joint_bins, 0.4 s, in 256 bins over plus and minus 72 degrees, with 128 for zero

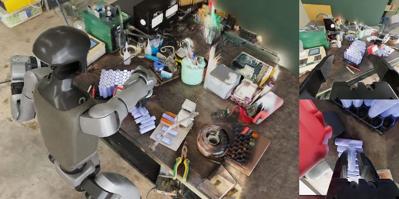R joints -92 -3 112 61 74 46 47, 295 1 36, -12 15 -98, 93 -34 -16, 18. L joints 16 18 74 -38 -21 45 -82, 166 279 217, 90 -36 -25, -36 -93 3, 82. Camera -266 -571 1030, 47 44 -76, 68 -74 0

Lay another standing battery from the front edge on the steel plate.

117 112 124 96 132 133 116 0 128 128 128 128 128 128 128 255
